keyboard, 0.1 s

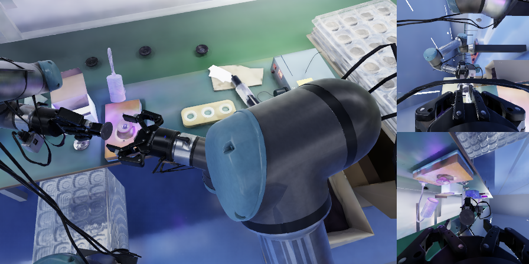R -235 581 344, -95 5 30, -30 0 -95, 87. L -285 588 356, 98 1 -19, -1 100 0, 20. Camera 751, -3 86 50, 100 4 0

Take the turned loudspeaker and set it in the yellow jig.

R> a1 L> x20
